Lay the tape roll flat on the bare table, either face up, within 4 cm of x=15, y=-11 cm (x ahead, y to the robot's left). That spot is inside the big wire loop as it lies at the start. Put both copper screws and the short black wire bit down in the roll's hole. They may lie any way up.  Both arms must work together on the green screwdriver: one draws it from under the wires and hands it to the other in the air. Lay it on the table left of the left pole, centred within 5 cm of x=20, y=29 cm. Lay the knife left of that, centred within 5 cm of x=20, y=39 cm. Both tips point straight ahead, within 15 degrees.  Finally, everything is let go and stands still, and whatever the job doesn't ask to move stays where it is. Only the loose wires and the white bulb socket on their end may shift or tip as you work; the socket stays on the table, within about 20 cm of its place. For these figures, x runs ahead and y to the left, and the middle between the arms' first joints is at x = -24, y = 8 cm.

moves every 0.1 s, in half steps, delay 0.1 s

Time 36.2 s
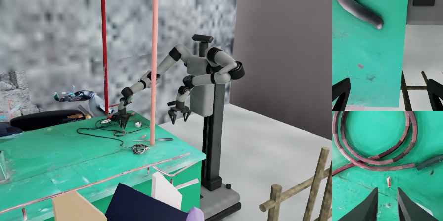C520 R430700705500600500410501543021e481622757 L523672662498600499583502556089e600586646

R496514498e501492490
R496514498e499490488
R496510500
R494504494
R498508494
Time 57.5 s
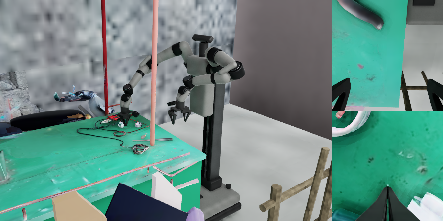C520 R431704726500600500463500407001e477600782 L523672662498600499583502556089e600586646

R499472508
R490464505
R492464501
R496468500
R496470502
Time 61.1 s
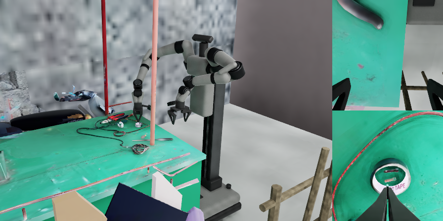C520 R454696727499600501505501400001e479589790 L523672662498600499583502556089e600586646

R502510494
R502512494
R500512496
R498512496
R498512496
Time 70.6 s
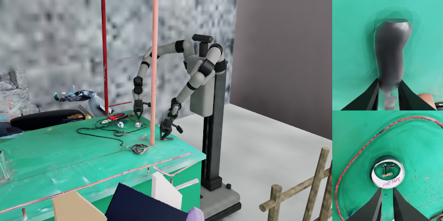C520 R455691726499600500506500400012e480585791 L497702669465594498508500400022e560584654

L550460494499506512490
L544480494498504506490e555484486
L546486496500504506490e557494485
L552486500501508508490
L566490501500508506490
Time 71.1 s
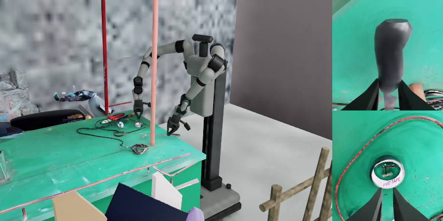C520 R455691726499600500506500400012e480585791 L508695668459591499502499400022e573577652

L564488495501506508490
L558482495501508510490e580492496
L552482494501508508490e580498496
L561492479502502504490
L560494469502504504490
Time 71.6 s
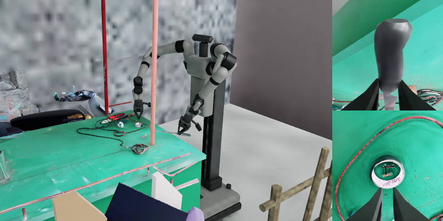C520 R455691726499600500506500400012e480585791 L524693666454589501495499400022e589574651

L548496470
L532492453e552502504
L529492441e554506504
L541500439
L548508442502494496490
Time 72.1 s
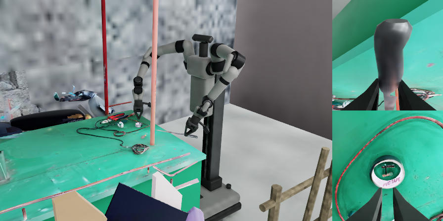C520 R455691726499600500506500400012e480585791 L535691656452588503493499400022e600574653

L535502437500494500490
L520498452
L502500456500486498490e516512497
L486502455502478498490e507516493
L483508457504468496490
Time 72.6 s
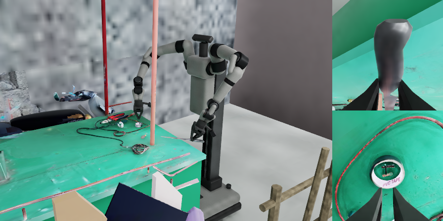C520 R455691726499600500506500400012e480585791 L540692643454589499501499400022e604575653

L483514463504462494490
L473512458502464494490
L461508463502466494490
L463510461502464494490
L465510463502464494490
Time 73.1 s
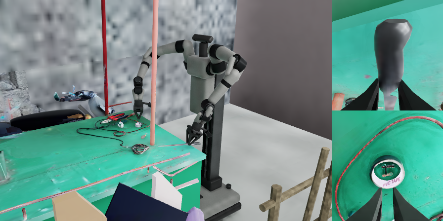C520 R455691726499600500506500400012e480585791 L535694633461591486533500406022e601578650

L471518468504470494490
L474518474502476496490
L481516483502484496490
L485518493504492498490
L487518493502494498490
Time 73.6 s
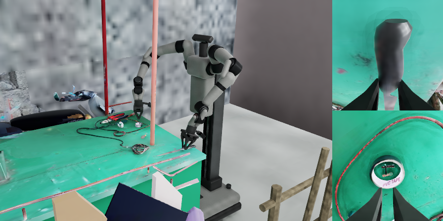C520 R455691726499600500506500400012e480585791 L529698626469593480553500415022e595582648

L490516495
L490514499
L490510497502498500490
L490508497
L488508497502498500490
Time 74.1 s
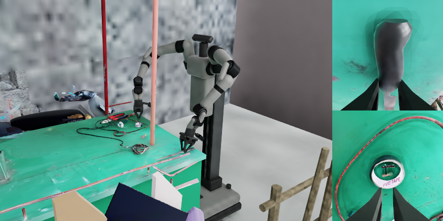C520 R455691726499600500506500400012e480585791 L528702624471593480555499416022e592585647

L488510497
L490506499502498500490
L492502501
L494502502
L494500500
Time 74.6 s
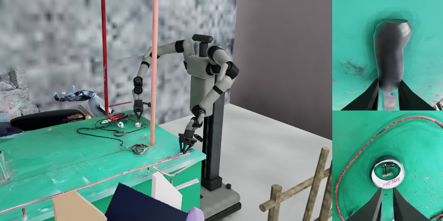C520 R455691726499600500506500400012e480585791 L527703624471594480556499417022e591587647

L494500500
L494500500
hold
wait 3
L500500502500500500522
L500498502500500500522
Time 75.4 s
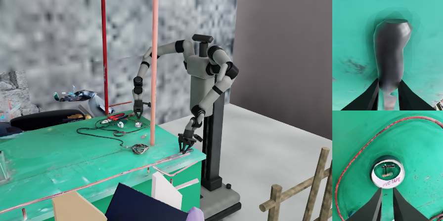C520 R455691726499600500506500400012e480585791 L527703624471594480556500417022e591586647

L504452504500500500519
L508404505
L504420494
L503466484
L510502499
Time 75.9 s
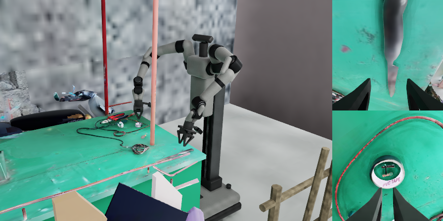C520 R455691726499600500506500400012e480585791 L526690624470593480555500417041e595579649

L508504501
L504500500
L504500500
hold
hold
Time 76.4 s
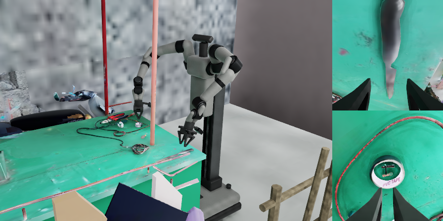C520 R455691726499600500506500400012e480585791 L527691624471594480556500417041e595579649

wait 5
R492500497498498500500e500502498
R471500490494494506500e497504492
R444500480491490515500e495508486
R419496468486486521500e492510479
R406492459484482523500e492514473
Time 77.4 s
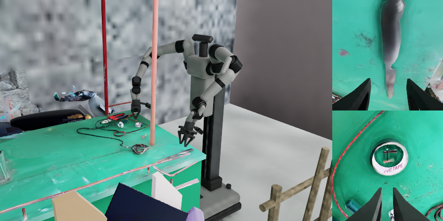C520 R447690725492600497511497401012e480586789 L527691625471594480556500417041e595579649

R401492466486478523500e491516469
R397490470486474523500e491518465
R402490476488474523500e491518463
R411490487493474519500e493520462
R423492496497474514500e493520460
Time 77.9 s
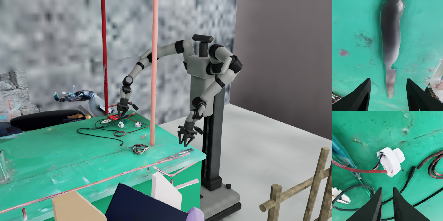C520 R418686719472594482535493407012e478589781 L527691625471594480556500417041e595579649

R434496507501476510500e495520460
R447504518504480504500e495522460
R460506523506484500500e497520462
R476510528506488496500e499518466
R488512529506490494500e500514470
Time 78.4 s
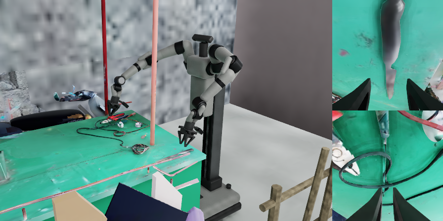C520 R404685725470593481550499413012e477593773 L527691625471594480556500417041e595579649

R492510527506494494500e500512474
R498508520506496494500e500510480
R503508508502498494500e501508488
R506506498e500504494
R506506496
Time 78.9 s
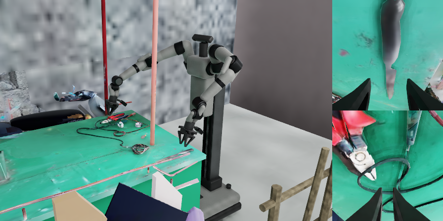C520 R402686732474595485553501415012e477595768 L527691625471594480556500417042e595579649

R506504496
R506504496
R504504496
R504504498
R504504498
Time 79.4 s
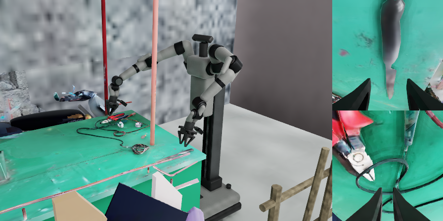C520 R402686731475595484553500415012e477595768 L527691625471594480556500417042e595579649

hold
hold
R510506501500500500516
R522510500500500500516
R522512504502500502509
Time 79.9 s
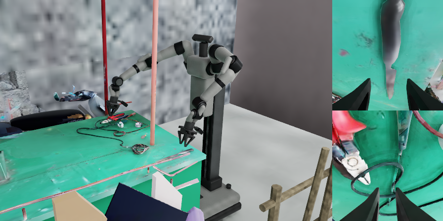C520 R405688730477596483553498416022e477595769 L527691625471594480556500417042e595579649

R515508513
R517508511
R515506507
R508508505
R506512506
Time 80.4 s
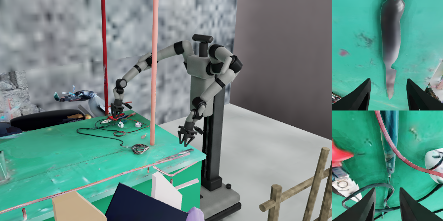C520 R412692730477596484554498416027e477594775 L527691625471594480556500417042e595579649

R508516505
R508516505502498502500
R507516507
R507516507
R504510506
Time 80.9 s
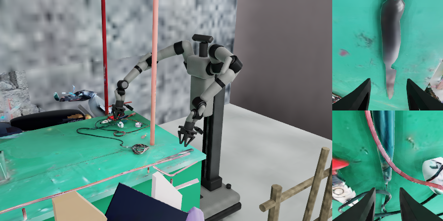C520 R414695730476596483555499416027e477595777 L527691625471594480556500417042e595579649

R498510506
R496512504
R496514504
R494512504
R494510500
